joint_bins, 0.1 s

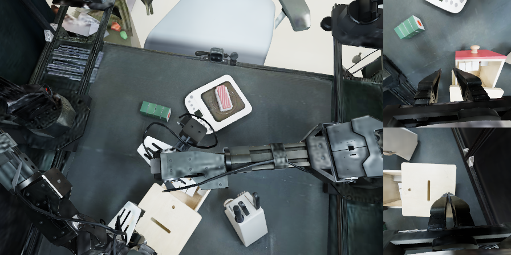R joints -45 8 18 19 38 -34, 291 -105 121, 17 46 -87, 93 -36 -1, 0. L joints 14 41 -37 -11 82 130, 94 -84 111, -16 -11 -98, 43 89 -17, 29. Camera 178 -6 745, -29 -4 -96, -16 99 0

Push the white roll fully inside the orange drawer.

128 128 128 128 128 128 0 128 128 127 128 128 128 116
